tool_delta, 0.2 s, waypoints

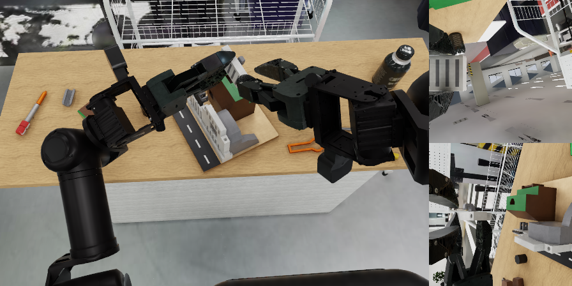R 66 459 370, -47 51 72, -84 0 -55, 30. L 28 497 428, 84 1 54, 15 -97 -21, 47. Camera 827, 0 89 45, 100 0 0

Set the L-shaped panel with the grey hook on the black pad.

R500500507499501500499 L500500500500500500455
